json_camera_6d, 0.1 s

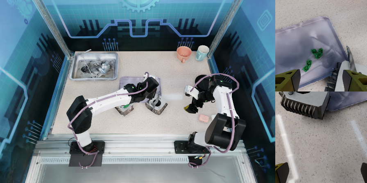R 292 58 904, -54 26 80, 33 -81 48, 92. L 63 -17 917, 27 -19 94, 92 32 -20, 54. Camera 960, -1 -50 -86
{"right": {"position": [0.292, 0.058, 0.904], "rotation": [-0.777, -0.523, -0.350, 0.330, -0.812, 0.481], "gripper": 0.092}, "left": {"position": [0.063, -0.017, 0.917], "rotation": [0.267, -0.926, -0.268, 0.924, 0.325, -0.201], "gripper": 0.054}}

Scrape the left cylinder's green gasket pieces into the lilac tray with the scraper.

{"right": {"position": [0.292, 0.058, 0.904], "rotation": [-0.776, -0.524, -0.352, 0.330, -0.812, 0.481], "gripper": 0.093}, "left": {"position": [0.091, 0.003, 0.911], "rotation": [0.286, -0.918, -0.276, 0.917, 0.346, -0.199], "gripper": 0.046}}
